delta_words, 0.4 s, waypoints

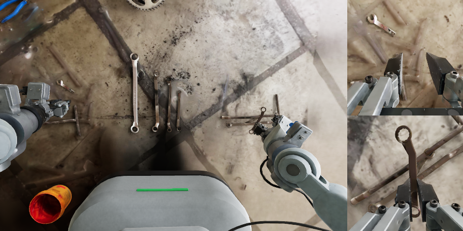R 373 709 -64, 16 95 27, 87 -1 -48, 9. L -321 637 21, 1 96 28, 100 0 -2, 30. Camera 789, 6 100 -4, 100 -6 0

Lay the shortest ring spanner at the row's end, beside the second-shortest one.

R left 154 away 3 tipnear 2 ccw 16 tipleft 1 close 9 L right 0 open 1
